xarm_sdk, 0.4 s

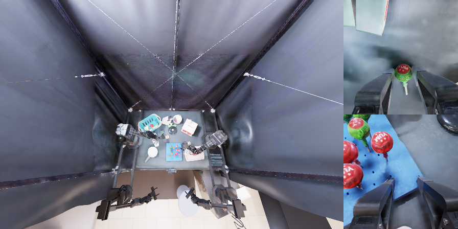R -68 -98 30, 37 72 -59, 90 -43 4, 31. L -18 210 14, -2 5 -100, -95 -32 0, 26. Camera -252 44 1246, 44 -3 -90, 0 -100 3
right.set_servo_cartesian([-68.4, -97.6, 29.6, 176.4, -53.9, 67.1])
right.set_gripper_position(429)
left.set_servo_cartesian([-18.5, 210.1, 13.7, 179.8, 3.2, -71.2])
left.set_gripper_position(350)

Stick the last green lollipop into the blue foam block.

right.set_servo_cartesian([-70.5, -96.6, 27.7, 177.4, -53.4, 66.5])
right.set_gripper_position(421)
left.set_servo_cartesian([-18.4, 209.1, 25.1, 179.7, 3.1, -71.2])
left.set_gripper_position(109)
